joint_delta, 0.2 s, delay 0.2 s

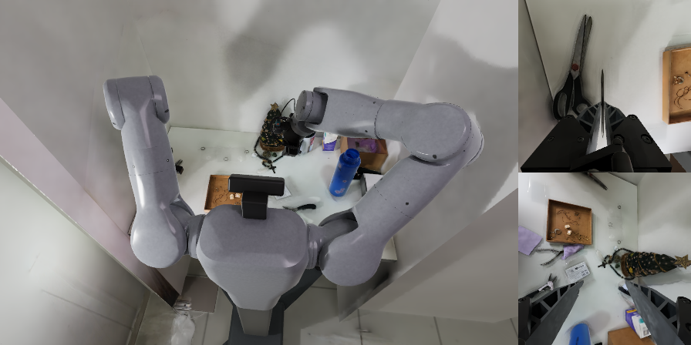R joints -119 60 125 -114 79 26 32, 409 -58 223, 30 29 -91, 95 2 32, 63. L joints 129 79 -64 -109 -145 21 -25, 327 358 57, 1 -2 -100, -11 -99 2, 4. Camera -249 -34 944, 59 5 -80, 9 -100 0

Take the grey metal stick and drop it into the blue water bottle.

R402535506652328217692491 L401513411454625422378496
